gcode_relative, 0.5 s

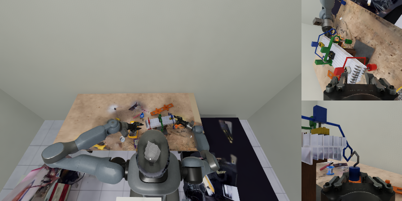R 574 -184 98, 54 84 0, 84 -54 0, 26. L 386 107 235, 36 -62 -69, -44 54 -71, 41. Camera -122 -9 1254, 62 3 -78, 1 -100 -3

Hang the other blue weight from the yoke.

T1 G91 G1 X0.0 Y0.0 Z0.0 A0.0 B0.0 C0.0 S0.0
T2 G91 G1 X-35.0 Y-121.2 Z-41.1 A7.2 B-22.3 C-20.3 S40.9
